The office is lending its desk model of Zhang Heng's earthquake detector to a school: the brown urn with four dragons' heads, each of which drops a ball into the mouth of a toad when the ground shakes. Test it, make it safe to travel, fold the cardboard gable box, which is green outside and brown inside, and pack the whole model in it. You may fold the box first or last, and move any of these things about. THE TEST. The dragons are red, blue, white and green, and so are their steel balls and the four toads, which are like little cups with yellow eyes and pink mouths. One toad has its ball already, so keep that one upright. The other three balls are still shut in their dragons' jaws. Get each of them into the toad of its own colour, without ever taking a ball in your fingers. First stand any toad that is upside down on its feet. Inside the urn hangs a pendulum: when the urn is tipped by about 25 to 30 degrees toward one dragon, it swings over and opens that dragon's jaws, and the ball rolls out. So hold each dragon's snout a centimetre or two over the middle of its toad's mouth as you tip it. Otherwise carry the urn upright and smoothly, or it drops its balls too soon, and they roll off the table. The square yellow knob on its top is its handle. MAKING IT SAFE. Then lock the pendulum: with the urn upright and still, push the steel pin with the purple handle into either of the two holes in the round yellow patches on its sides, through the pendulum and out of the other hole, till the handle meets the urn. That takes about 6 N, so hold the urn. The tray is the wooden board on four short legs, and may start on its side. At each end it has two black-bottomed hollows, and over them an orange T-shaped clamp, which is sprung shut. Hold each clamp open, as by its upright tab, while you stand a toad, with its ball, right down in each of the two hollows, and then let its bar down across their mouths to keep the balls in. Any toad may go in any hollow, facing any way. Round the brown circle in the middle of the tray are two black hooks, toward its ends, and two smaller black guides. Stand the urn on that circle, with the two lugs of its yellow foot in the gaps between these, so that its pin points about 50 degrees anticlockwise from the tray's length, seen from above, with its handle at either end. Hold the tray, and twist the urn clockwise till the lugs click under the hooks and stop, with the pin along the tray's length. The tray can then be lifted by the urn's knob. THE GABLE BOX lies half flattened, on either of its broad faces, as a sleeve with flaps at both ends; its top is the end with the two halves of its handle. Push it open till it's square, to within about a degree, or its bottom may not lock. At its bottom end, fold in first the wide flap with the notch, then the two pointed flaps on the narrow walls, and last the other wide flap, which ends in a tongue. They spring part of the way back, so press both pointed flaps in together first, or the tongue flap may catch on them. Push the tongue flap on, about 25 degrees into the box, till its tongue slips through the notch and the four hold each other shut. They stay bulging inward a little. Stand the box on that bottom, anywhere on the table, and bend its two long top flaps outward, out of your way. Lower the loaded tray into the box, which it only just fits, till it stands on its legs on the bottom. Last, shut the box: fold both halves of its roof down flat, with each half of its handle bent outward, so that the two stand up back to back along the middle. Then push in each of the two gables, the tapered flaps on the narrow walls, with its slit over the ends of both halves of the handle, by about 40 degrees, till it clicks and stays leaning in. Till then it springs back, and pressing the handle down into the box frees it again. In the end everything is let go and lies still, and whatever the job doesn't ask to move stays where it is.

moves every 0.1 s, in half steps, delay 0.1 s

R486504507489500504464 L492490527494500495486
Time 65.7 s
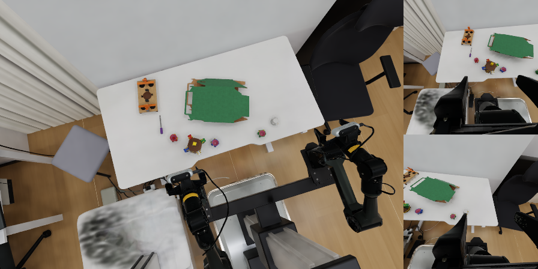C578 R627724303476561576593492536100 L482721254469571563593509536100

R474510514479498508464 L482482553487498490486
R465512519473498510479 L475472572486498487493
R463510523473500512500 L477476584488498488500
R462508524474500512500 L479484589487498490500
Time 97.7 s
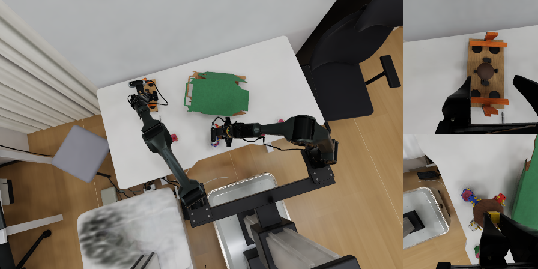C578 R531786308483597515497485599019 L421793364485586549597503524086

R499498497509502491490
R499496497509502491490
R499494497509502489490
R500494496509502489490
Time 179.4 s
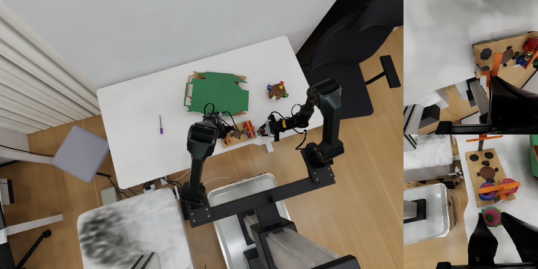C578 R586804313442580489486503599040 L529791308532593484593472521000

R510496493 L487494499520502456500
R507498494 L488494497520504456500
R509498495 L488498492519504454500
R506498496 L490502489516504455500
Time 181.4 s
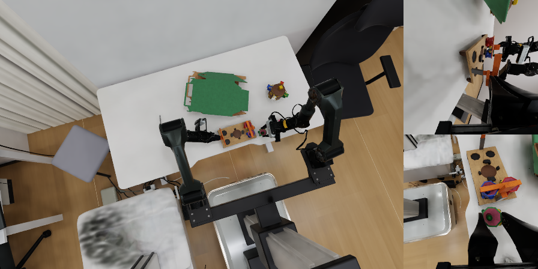C578 R587803313443581488486504599040 L522794306588548505548412504000

hold
R512462475499502497500
R523426449496502494500
R523404427495498496500
R515402415496494500500
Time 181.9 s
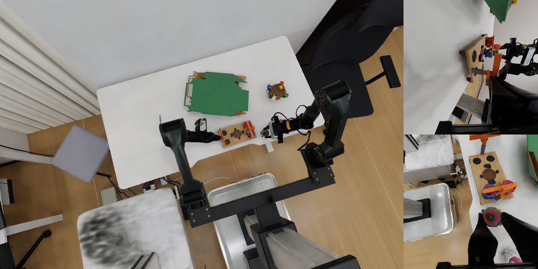C578 R589795308444582489487504599040 L522794306588548505548412504000

R477430430497484505500
R446456449498474508500
R435474468498474508500
R425494490497478505500
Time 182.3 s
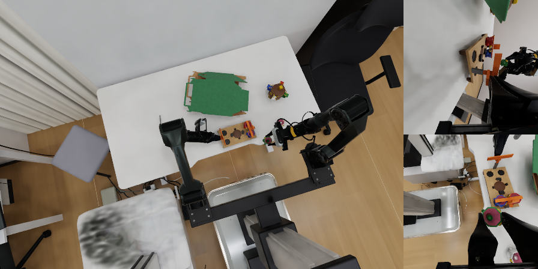C578 R587784297443580482478506597040 L522794306588548505548412504000

R417510504499482502500
R410520509498482499500
R436520506499488497500
R438526506499492497500
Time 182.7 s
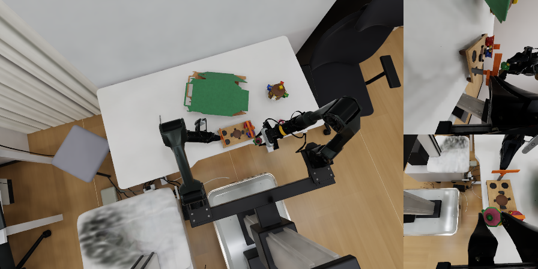C578 R574784297444579476467506594040 L522794306588548505548412504000

R431532506500494496500
R418536511500494496500
R436526510
R436528510
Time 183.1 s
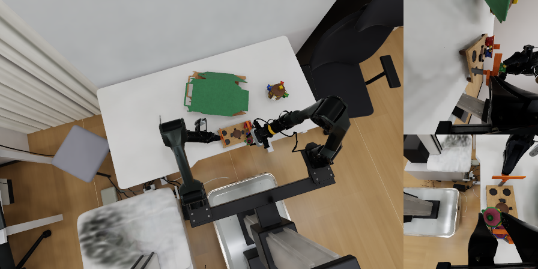C578 R564789298447581473463506593040 L522794306588548505548412504000

R429532507499500497500
R419534509
R435526507
R444526503
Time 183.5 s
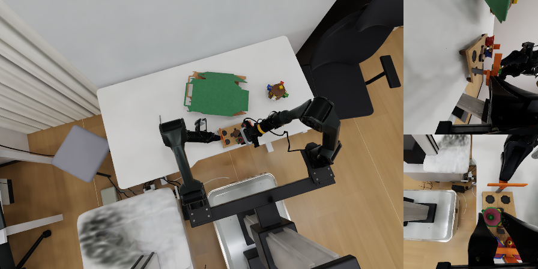C578 R553793300448581473463507593040 L522794306588548505548412504000

R449528501501500498500
R450526499
R454522499
R461520499
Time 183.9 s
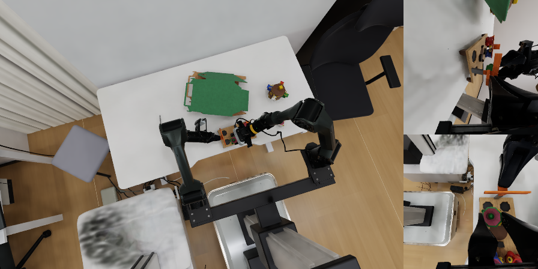C578 R546797301449582474464507593040 L522794306588548505548412504000

R467516500500502500500
R472514498
R475514497
R478510499
